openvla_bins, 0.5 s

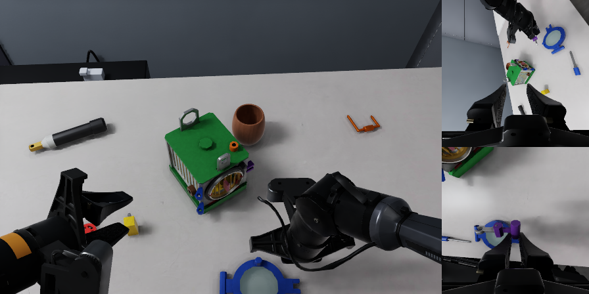R 122 187 663, -8 53 85, 100 0 10, 15. L -132 89 493, 55 -20 81, -20 91 36, 40. Camera 719, 0 -59 -81

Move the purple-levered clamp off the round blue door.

144 98 146 170 117 130 0 128 128 128 128 128 128 104
